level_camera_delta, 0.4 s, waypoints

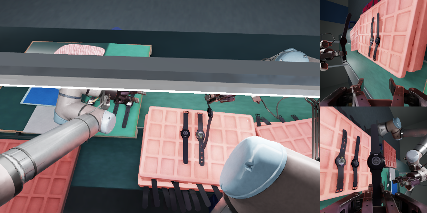R 197 624 439, -82 56 -14, -57 -82 3, 18. L -82 654 474, 84 53 14, -53 85 -2, 60. Camera 899, 0 84 54, 100 0 0

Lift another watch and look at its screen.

R599518462504508447482 L499500502500500500501
